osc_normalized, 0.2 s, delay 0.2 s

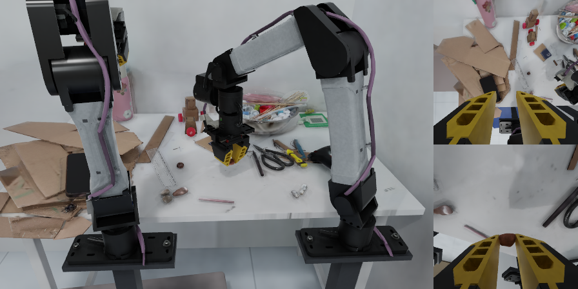R 237 -1 71, -2 -1 -100, 52 -86 0, 22. L 282 274 316, 48 0 -88, -2 -100 -1, 30. Camera -477 65 509, 88 -4 -48, -4 -100 0

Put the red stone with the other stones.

[-0.158, 0.242, -0.081, -0.003, -0.003, 0.089, 0.76, 0.000, 0.000, 0.000, 0.000, 0.000, 0.000, 0.36]
